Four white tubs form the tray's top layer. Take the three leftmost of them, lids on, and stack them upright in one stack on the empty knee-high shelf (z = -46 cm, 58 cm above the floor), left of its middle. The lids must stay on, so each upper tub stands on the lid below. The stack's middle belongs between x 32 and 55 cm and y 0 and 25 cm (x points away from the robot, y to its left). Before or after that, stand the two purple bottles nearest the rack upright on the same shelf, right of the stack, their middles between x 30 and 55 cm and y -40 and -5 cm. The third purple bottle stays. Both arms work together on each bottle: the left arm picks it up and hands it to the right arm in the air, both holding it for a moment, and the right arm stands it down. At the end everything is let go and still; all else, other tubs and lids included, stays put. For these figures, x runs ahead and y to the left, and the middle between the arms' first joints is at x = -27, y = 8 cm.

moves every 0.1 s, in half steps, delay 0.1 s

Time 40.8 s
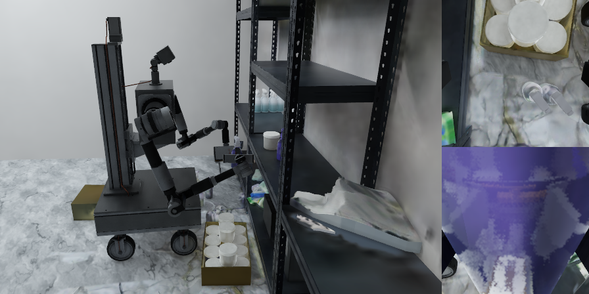C520 R517663677500535594600501500054e445687596 L505713704507588453401501487082e439682793

R525384445 L479612459466498498500e398538507
R546396439501504496490 L479612457466498500500
R563410434500512498490 L481614459464500499500
R589448433500524500490 L483604463468500498500
R609480436500534498490e530484486 L484594468472498498500
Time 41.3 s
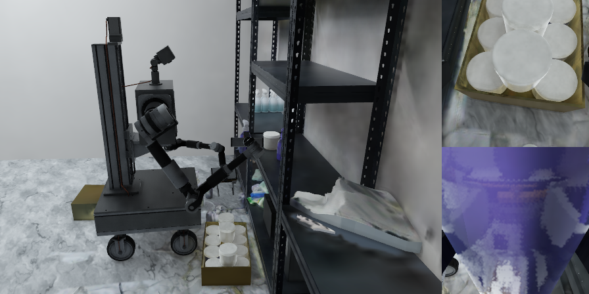C520 R531639661508534594600500492054e465681592 L501742692510568427401501487082e420689795

R615502436500538500490e513492492 L489568474478498499500
R615508440500538500490 L492550483486500500500
R615512440500538500490 L497522492492500499500
R615514440500540500490 L500506500
R608514444500538500490
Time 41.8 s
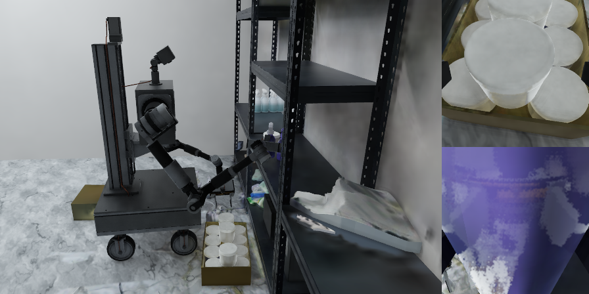C520 R562642645541535584590500456054e469679589 L499753689511558420401500487082e416690793

R598510448500534500490
R573508463500524500490
R552504474500516500490
R526502487500508500490
R506500497
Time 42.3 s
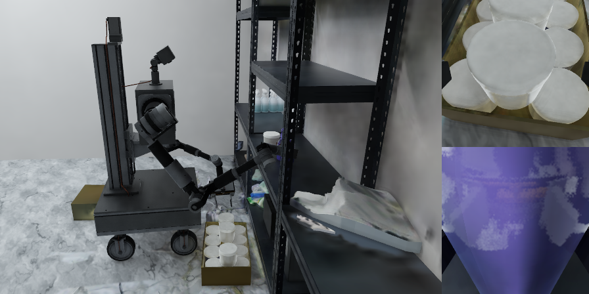C520 R579644636557535574579500439054e471678589 L499753689511558420401500487082e416690793

hold
hold
R500508500 L501518496
R500518500 L503538492
R500522500 L506556487
R500522500 L508566485
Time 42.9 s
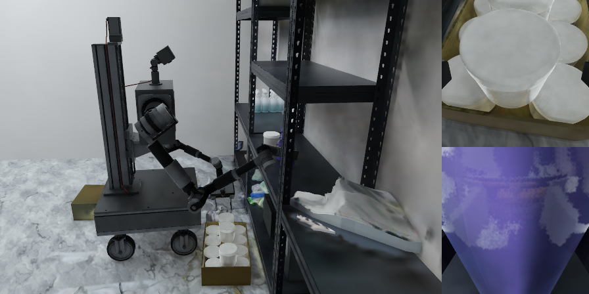C520 R579647636557535574579500439054e469678588 L500760687511558420401501487082e418689790

R500520500 L507562481
R498520500 L507556479
R498512500 L507538477
R500506500 L505526476
R500502500500500500529 L505516476
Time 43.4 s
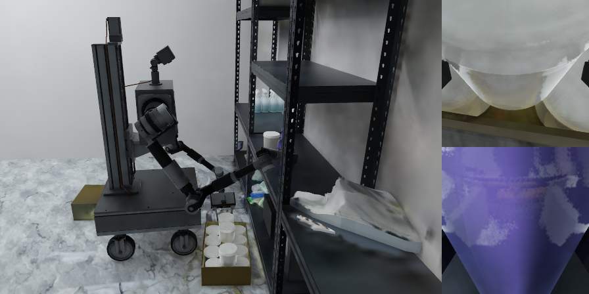C520 R579650636557535574579500439054e467680589 L501773682511558420401501487082e424688783

R500500500500500500529 L503512478
R500500500500500500516 L502506488
Le509498505
L500500500500500500475e509498507
L500500500500500500475
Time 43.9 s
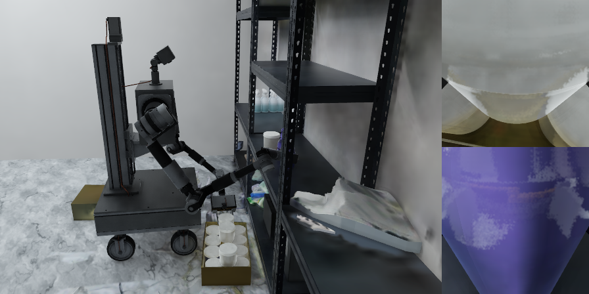C520 R579650636557535574579500439082e467680589 L501774679511558419401500487082e427687780

L500500500500500500476
L500500500500500500476
L500500500500500502476
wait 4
R490496485 L500478502
R478492471 L499454504
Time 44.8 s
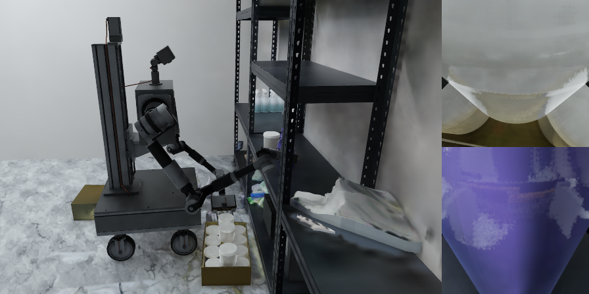C520 R579649635557534574579499439082e466680587 L502773679510559420401499487082e426688782

R462488449 L499422504
R452486435 L499398504
R450484431 L502382502
R452484433 L504376501
R465488447 L510374501500498498490
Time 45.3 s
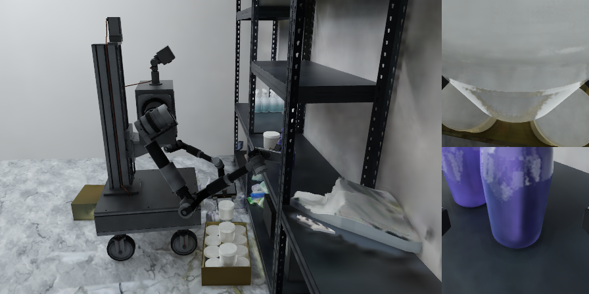C520 R567645620557534575580499439082e463681580 L502747681510559420401499487081e422689790

R475492462 L516374500500496498490
R486498482 L518374500500494498490
R497502496 L518374500498494498490
L520374501498496498490
L520374499500496498490
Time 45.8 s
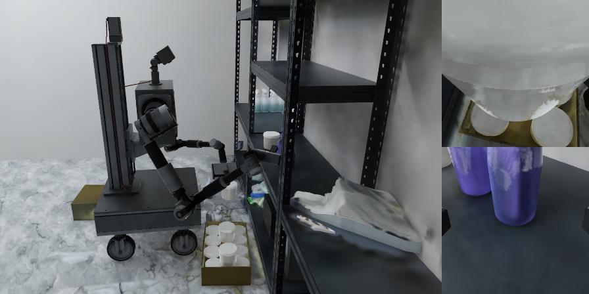C520 R564644615558534574579499439082e461681576 L506715682514559421402499482080e424688791

L520372499500494498490e535490476
L520370499498494498490e542488475
L520370499
L522370499498496498490
L522370499498494498490
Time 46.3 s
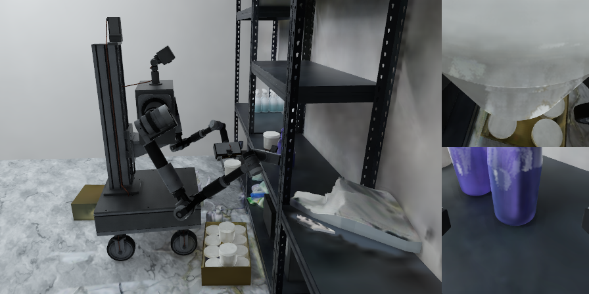C520 R564644615558534574579499439082e461681576 L511682682518560422403499477080e437683786

L520372499498494498490
L520370499501494496490e587452495
L520370499e596440502
L522370503501496496490
L522370501498494498490
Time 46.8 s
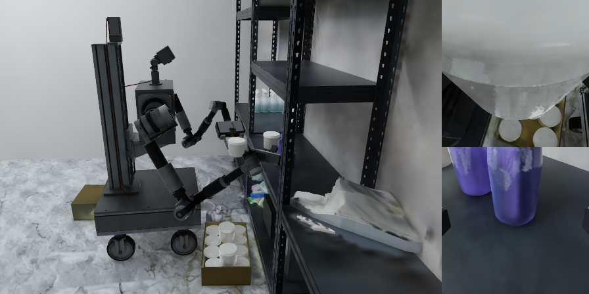C520 R564644615558534574579499439082e461681576 L516650683523560423404499471080e457671783

L533374506498488498490e587420501
L547380514500480498490e589412514
L571420529502468496490
L588458538500458498490
L589486542500456500490e519476523
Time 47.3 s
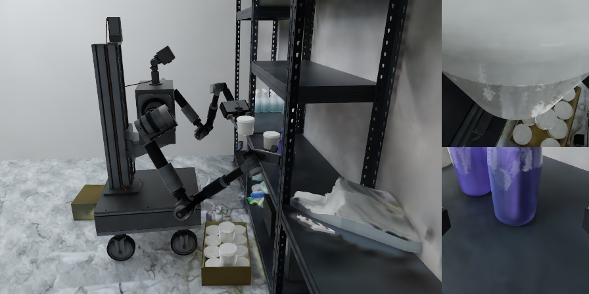C520 R564644615558534574579499439082e461681576 L531626688541560431414499449080e474656782

L587498542500456498490e518478531
L587506544502456498490
L585506541500456500490
L580504539500460500490
L574504536500462498490e519474509
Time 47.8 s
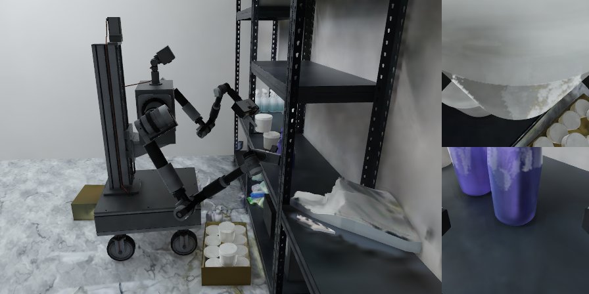C520 R564644615558534574579499439082e461681576 L554627699565559453442499419080e477652784

L555502525500472498490e520470517
L540502519502482498490
L521500511502490500490
L504498502
hold
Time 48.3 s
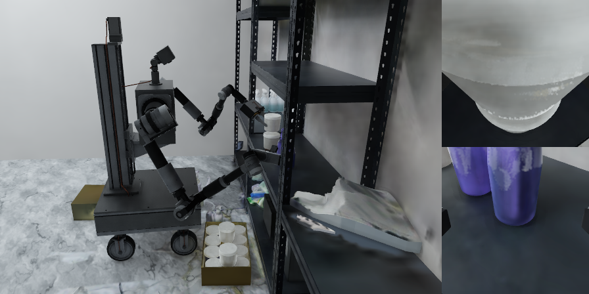C520 R564644615558534574579499439082e461681576 L563628704572560464455500411080e479648784

hold
hold
L500508500
L500518500
L500524500
L498522500e495506520
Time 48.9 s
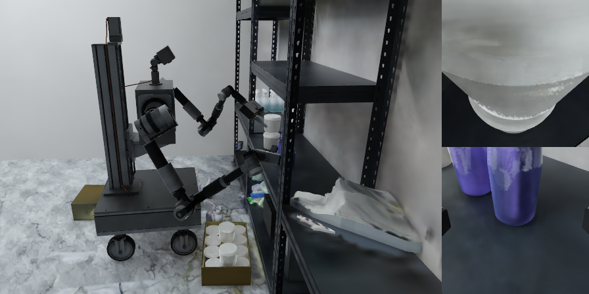C520 R564644615558534574579499439082e461681576 L562630703572559463455500411080e479649785

L498522502e495504522
L499522504
L500514502
L500504500
hold
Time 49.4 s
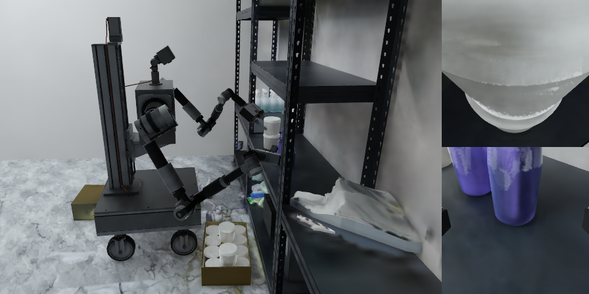C520 R564644615558534574579499439082e461681576 L562633703572558463455500411080e478651787

hold
L500502500500500500514
hold
hold
hold
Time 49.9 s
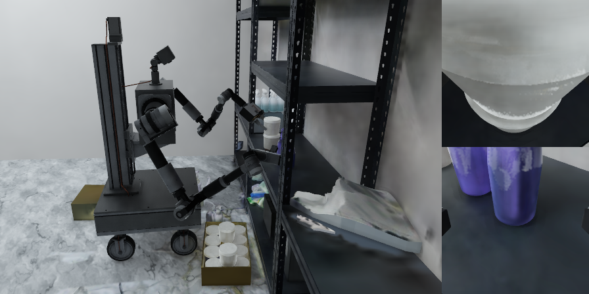C520 R564644615558534574579499439082e461681576 L562633703572558463455500411083e477651788

hold
hold
L476496511
L455494520
L432496507500514500500
L416500491500528500500
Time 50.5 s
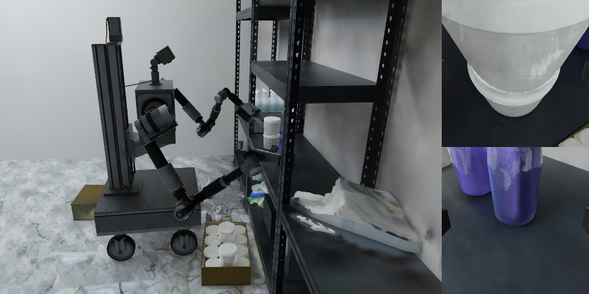C520 R564644615558534574579499439082e461681576 L554632705571558461452500412083e476653790

L421508470500538500500
L432512453500542500500e479524507
L434512449500544500500e482520500
L434512447498546502500
L434512447500546500500
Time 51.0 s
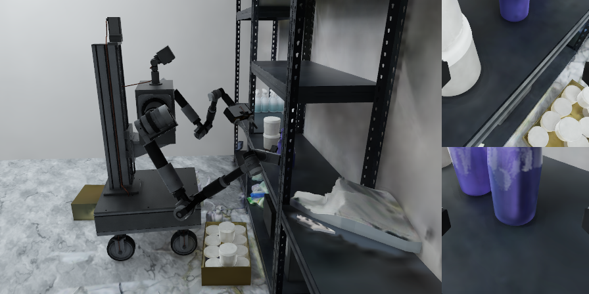C520 R564644615558534574579499439082e461681576 L534634693550558436421500439083e471658794

L434514449500544500500
L434544449500540500500
L438572450500538500500
L450604463500526502500e444558493
L469618476500512502500e427570488
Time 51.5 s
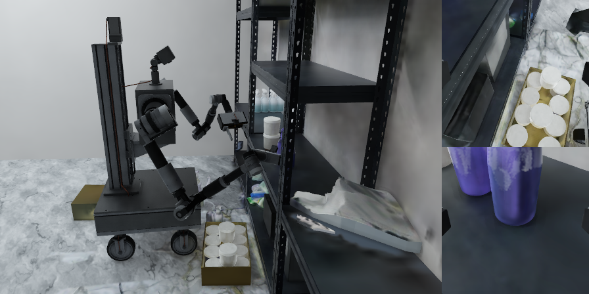C520 R564644615558534574579499439082e461681576 L518648680525558422405501470083e465664796

L473626478500508502500
L474626481502506502500
L476630483502506502500e423554488
L474628481500506502500e418554481
L474628481499504504500
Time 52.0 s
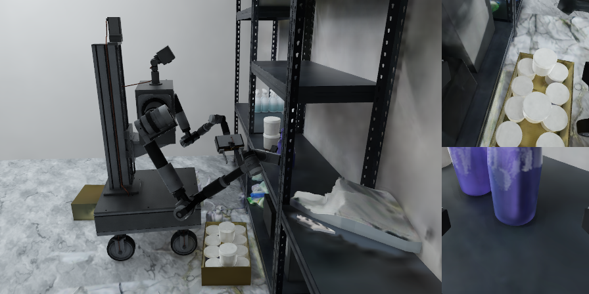C520 R564644615558534574579499439082e461681576 L512682675520558421403500475083e446678795

L474626483500506502500
L476626483500506500500e436532482
L476628483502506502500e437530472
L475624479
L478624481500504502500
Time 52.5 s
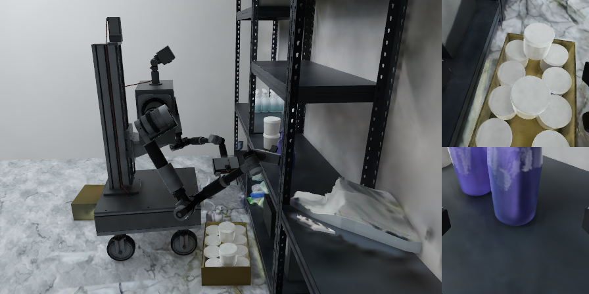C520 R564644615558534574579499439082e461681576 L507714670516558420402500480083e432686790

L476626483500506500500
L476626483502506500500e472510468
L476618483502506502500e477508461
L480606481500504502500
L487578488
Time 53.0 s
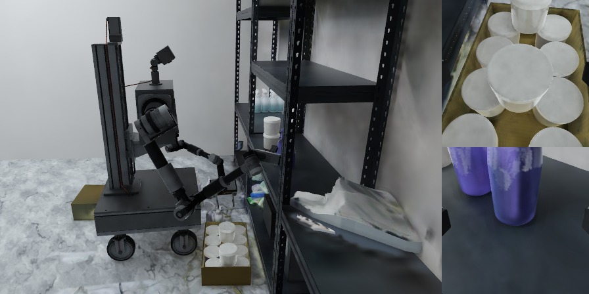C520 R564644615558534574579499439082e461681576 L501746665512559420401500486083e426688785

L489556491500502502500
L495526493
L500506500
hold
hold
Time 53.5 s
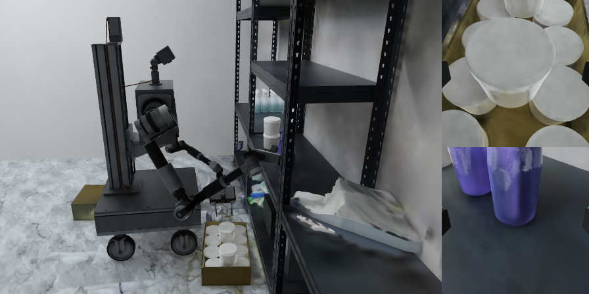C520 R564644615558534574579499439082e461681576 L499753664510559420401499487083e427687782

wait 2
L502520496
L503538490
L504556486
L506564483
L507562481
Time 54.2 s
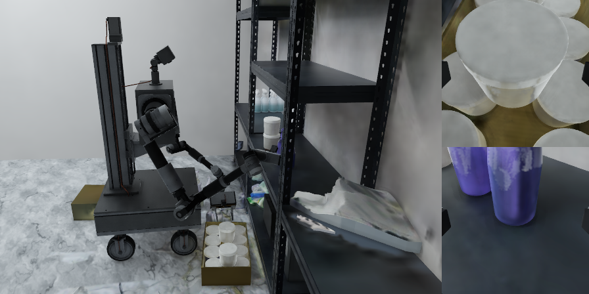C520 R564644615558534574579499439082e461681576 L500764662511559420401500487083e430686777

L507554477
L507536475
L505524474
L505516476e531482476
L503512480e531484482
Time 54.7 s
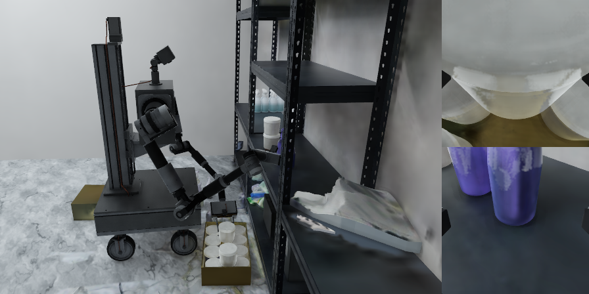C520 R564644615558534574579499439082e461681576 L502773656511558419401499486083e436682767

L503506490
hold
L500498500500500498474
L500500500500500500474
L500500500500502500475
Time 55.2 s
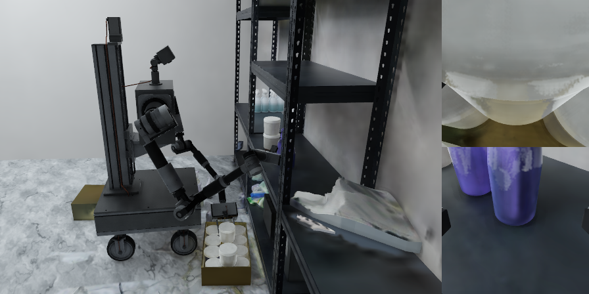C520 R564644615558534574579499439082e461681576 L502774655511558420401499486082e439681766

hold
hold
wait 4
L500476502
L499452504
L498418504
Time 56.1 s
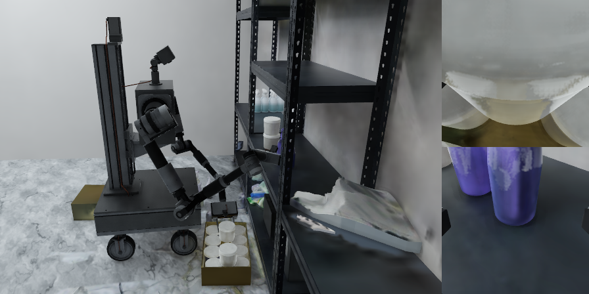C520 R564644615558534574579499439082e461681576 L502769655510559420401500487082e438682770

L498394504
L499378506e461520537
L505372511500498498490e457518521
L512368514498494500490
L512370518498496500490
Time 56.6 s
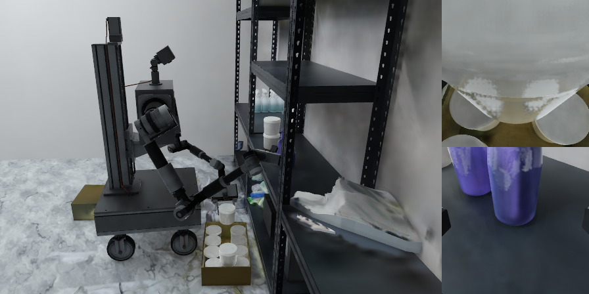C520 R564644615558534574579499439082e461681576 L503738658511560420401500486082e432686779

L515372522498494500490e491504507
L517370522e494502497
L519368521498494498490
L518368520498494498490
L517370522
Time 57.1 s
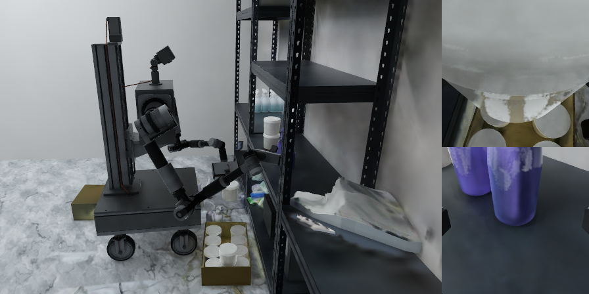C520 R564644615558534574579499439082e461681576 L507705664515559421402499481081e433685781

L519370521498496498490
L519368521500494498490
L518366520500494500490
L519366521
L519366521498496498490e576456504
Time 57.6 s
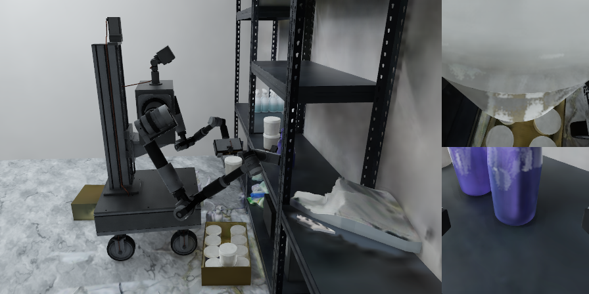C520 R564644615558534574579499439082e461681576 L511672670517560422403499477081e446678780

L519366523498494498490e582446509
L517368524501494496490
L519368523
L518366520498496498490e588420509
L519366521498494500490e590408522
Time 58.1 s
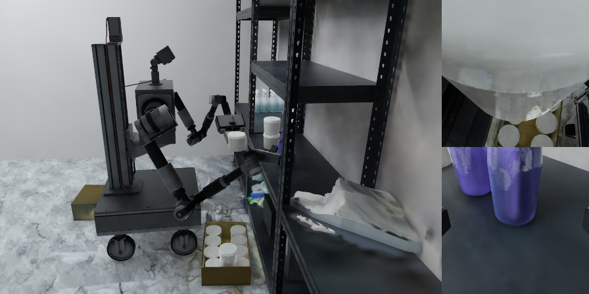C520 R564644615558534574579499439082e461681576 L515638676521559422404499473081e466663779

L519368525500496498490
L529370528501490496490
L537370529498486498490e568394519
L560404538498472498490e554410537
L588438550501458496490
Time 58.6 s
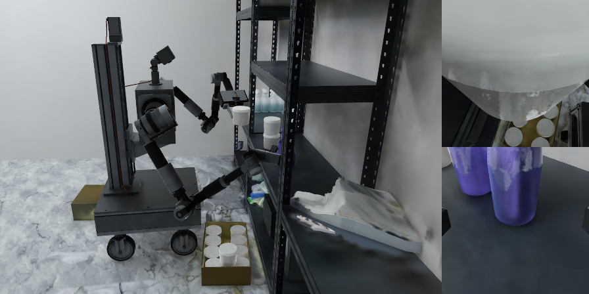C520 R564644615558534574579499439082e461681576 L524607684532558425408500460081e484641782

L593472548500454498490
L591492546500452500490e513470524
L589502544500454500490e513472524
L593502546502454500490
L585502541502456500490
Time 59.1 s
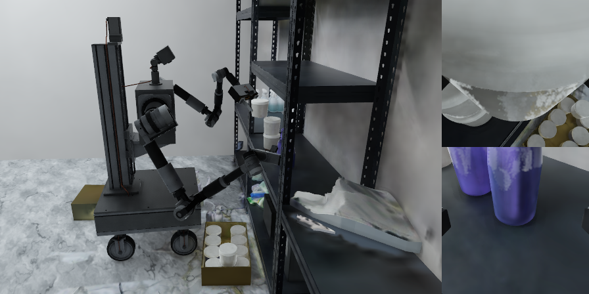C520 R564644615558534574579499439082e461681576 L549605697561560447434500424081e488632787

L580500539500458500490
L559500528500470500490
L540500519500480500490e508480503
L519500509500490500490e505486507
L504496501
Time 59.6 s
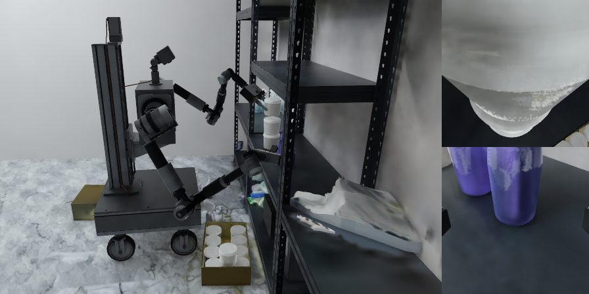C520 R564644615558534574579499439082e461681576 L562605703571560463455500411081e490628786

hold
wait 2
L500508500
L500518500
L498524500
L498524502
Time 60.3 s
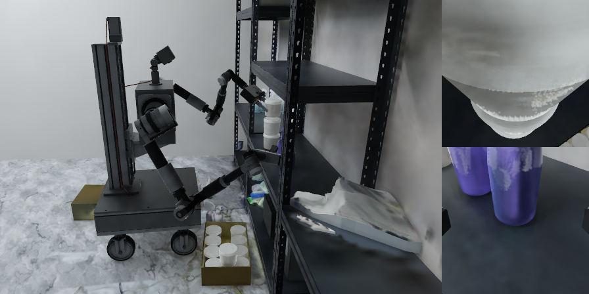C520 R564644615558534574579499439082e461681576 L562608703572559463455500411081e489629787

L500522502
L500522500
L498514500
L498504500
hold
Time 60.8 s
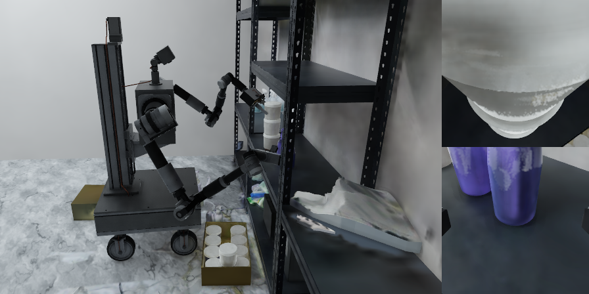C520 R564644615558534574579499439082e461681576 L562610703572559463455500411081e488632788

hold
L500502500500500500514
hold
hold
hold
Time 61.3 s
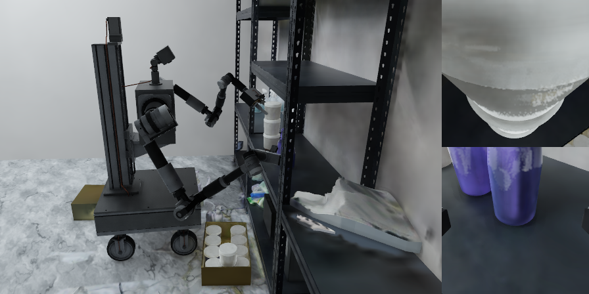C520 R564644615558534574579499439082e461681576 L562611703572559463455500411083e488632788

hold
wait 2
L481498510
L461498519500504500500
L442496529500506500500
L431498535500506500500
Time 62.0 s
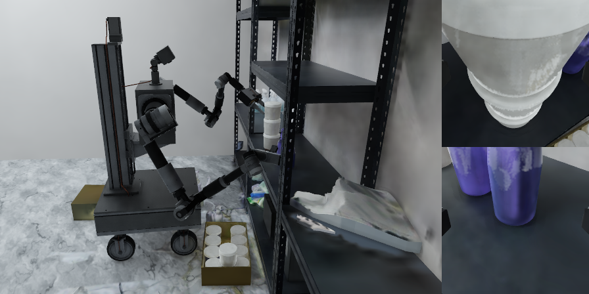C520 R564644615558534574579499439082e461681576 L555610707571559462453500412083e487634791

L444498529500506500500
L459498523500506500500
L478498511
L494500503
hold
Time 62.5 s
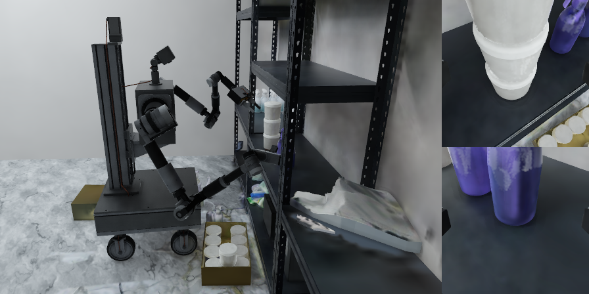C520 R564644615558534574579499439082e461681576 L545610711570559459450500414083e485637795

hold
hold
hold
hold
hold
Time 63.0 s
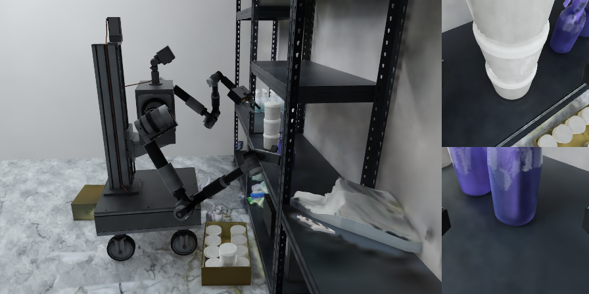C520 R564644615558534574579499439082e461681576 L545610711570559459450500414083e485637795

hold
hold
hold
hold
hold
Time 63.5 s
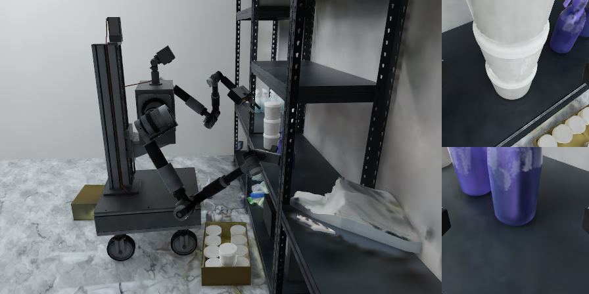C520 R564644615558534574579499439082e461681576 L545610711570559459450500414083e485637795

hold
hold
hold
hold
hold
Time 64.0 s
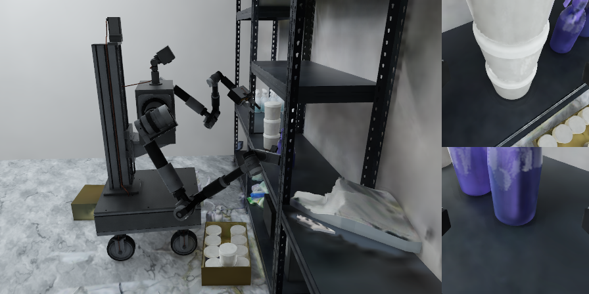C520 R564644615558534574579499439082e461681576 L545610711570559459450500414083e485637795

done
